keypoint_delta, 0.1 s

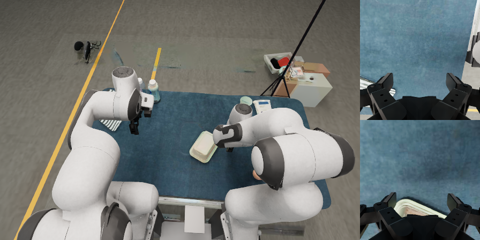R 265 1025 510, 0 100 1, -16 1 -99, 85. L -198 808 497, -3 100 -1, -3 -1 -100, 85. Camera 1112, 0 84 54, 100 0 0

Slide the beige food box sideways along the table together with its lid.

R494520508502502496500499497
